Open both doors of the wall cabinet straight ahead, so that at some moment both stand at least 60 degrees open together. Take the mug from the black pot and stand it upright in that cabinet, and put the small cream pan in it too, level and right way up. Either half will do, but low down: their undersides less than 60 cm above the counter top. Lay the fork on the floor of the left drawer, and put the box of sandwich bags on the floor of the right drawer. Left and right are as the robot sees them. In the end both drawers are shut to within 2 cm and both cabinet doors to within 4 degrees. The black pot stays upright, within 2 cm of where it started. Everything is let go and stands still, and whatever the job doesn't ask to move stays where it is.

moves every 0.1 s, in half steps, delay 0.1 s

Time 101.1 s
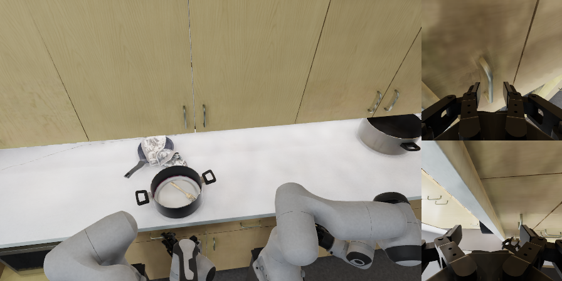C545 R605801403412483545482598503084e647697347 L444816395432537563506589454034e475709274

R471496464497486495500 L497510508
R483498474497490495500 L497510508
R492500485497494495500 L497508508502500500466
R499502496 L499508510502500500466
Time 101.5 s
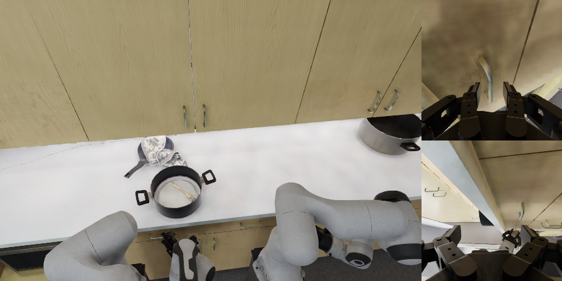C545 R601800399410484540483599501085e647695347 L444816395432537563506589454034e475710274

L501508510502502500467
R500504502 L501508510502502500481
R500506502 L503508506500500498493e496512501
R500504500 L503508506500500498492
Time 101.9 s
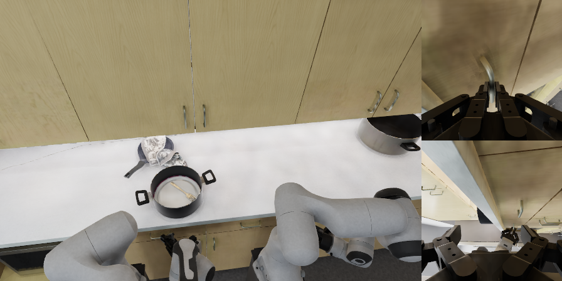C545 R601800398409486538485599500085e647693348 L444816395432536563505589455008e475710274

R500504500 L503508506500500498492
R500504502 L503508506
R499504504 L503508506
R499502504 L503508506
R499502504 L503508506
R501502504 L503508496
R501502504 L504508484
R501502504 L507508461
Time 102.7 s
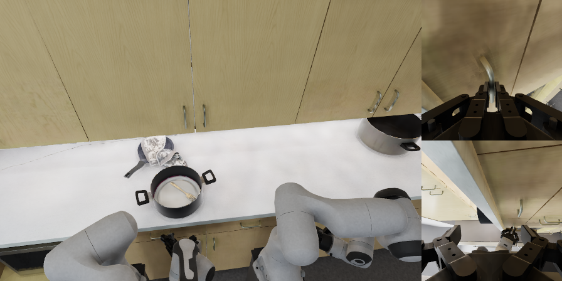C545 R600800398409486538484599500085e647693348 L444816395432536563505589455008e474710274

R503502505 L511508437e485470476
R506502503 L515508403e475452462
R506502503 L519508373
R506500503 L523508348
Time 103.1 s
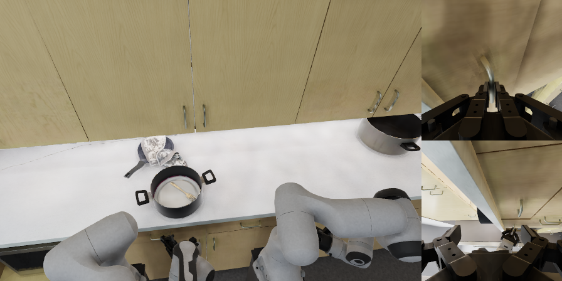C545 R600800398409485538484599500085e647693348 L444816393432535565505590457008e472709272

R506500503 L524508328492498499492
R504500503 L524508324490498499492
R501498504 L523508330490498499492
R499498504 L523508348490498499492
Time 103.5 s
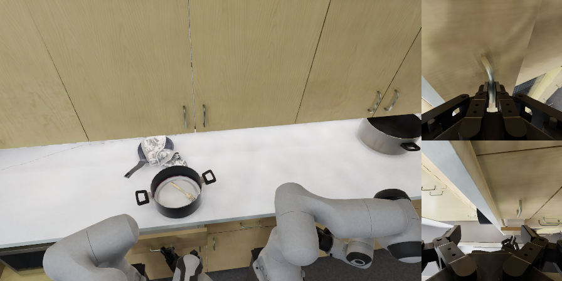C545 R601801398409486539485599500085e647694348 L446816378433533566505591459008e465704265

L520508366490498499492
L517508389490498499492
L515508405490498499492
L512508425490498499492e487464490
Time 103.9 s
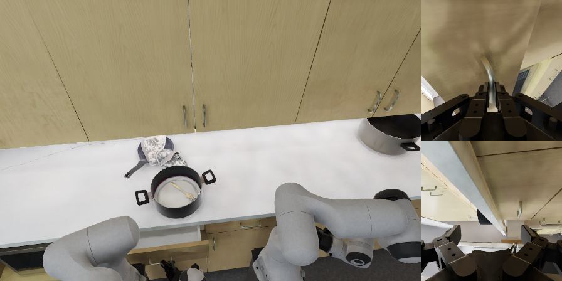C545 R601801398409485539484599500085e647694348 L448816364432533566505591459008e460698260

Re501496510 L511508437492498499492e487472490
Re501496510 L510508445492498499492
L509508451492498499492
L508508455490498499492
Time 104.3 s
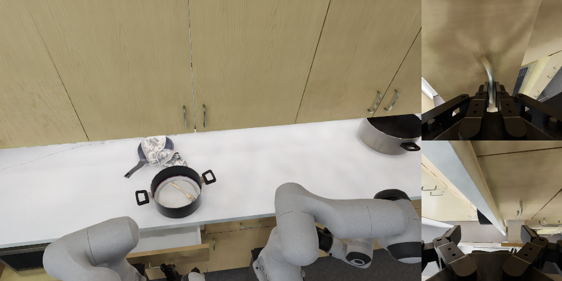C545 R601800398409485539484599500085e647694348 L448816361432533566504591459008e459697260

L508508455490498497492
L508508455490498497492
L508508455490498497492
L508508455490498497492
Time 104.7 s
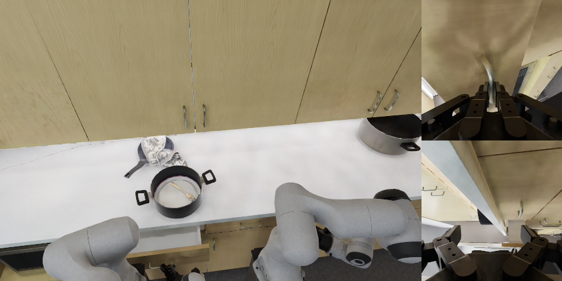C545 R601800399409485539484599500085e647694348 L448816361432533566504591459008e459697259

L508508455490498497492
L508508455490498497492
L508508455490498497492
L508508455490498497492
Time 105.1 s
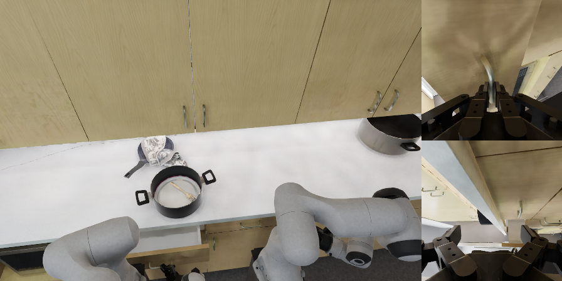C545 R601801399409485539484599500085e647694349 L448816361432533566504591459008e459697259

L508508455490498497492
L508508455490498497492
R500500500 L500500500500500500492
hold
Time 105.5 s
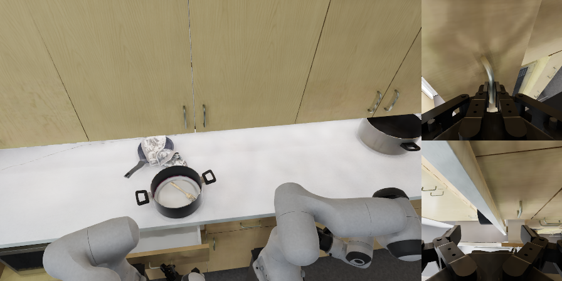C545 R601801398409485539484599500085e647694349 L448816361432533566504591459008e459697259

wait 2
L502506486496500499492
L506512475490498499492
L507512461490498499492
L509512447490498499492
L511512437490498499492e480480487
L512512427490498499492e474478484
L512512425490498499492
L512512427490498499492
L511512437490498497492
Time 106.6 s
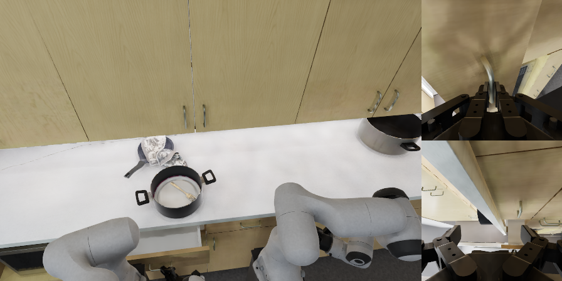C545 R601801398409485539484599500085e647694349 L448816358432533566504591459008e457697258

L509512447490498497492
L506512469488498496492
L504510484488498496492
L504512484488498496492e498492498
L504512484488498496492e498492498
L504512484488500496492
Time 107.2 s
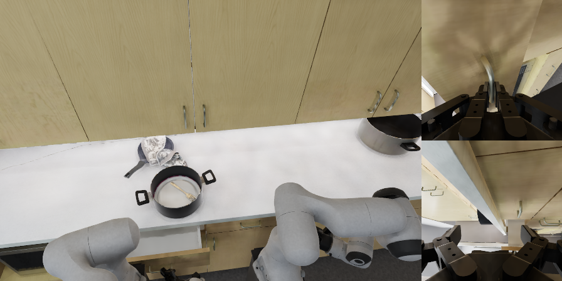C545 R601801398409485539484599500085e647694349 L449816356432533565504591459008e455697258

L504512484490500497492
L504512484490500497492
L504512484490500497492
L504512484490500497492
L504512484490500497492
L504512484490500497492
L504512484490500497492
L504512484490500497492
L504512484490500497492
L504512484490500497492
L504512484490500497522
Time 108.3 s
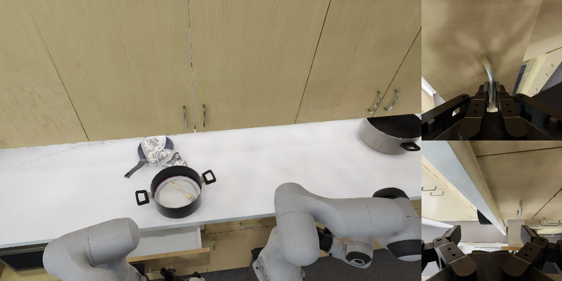C545 R601801398409485539484599500085e647694349 L449816356432533565504591459008e455697258

L504512484490500497522
L504512484490500497522
L500504486492500501513
L495496491
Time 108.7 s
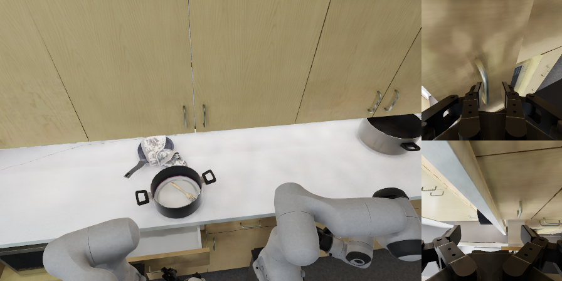C545 R601801398409485539484599500085e647694349 L450818355433536564507590456030e455697258

L495492495
L495492495
L495492495
L495492495
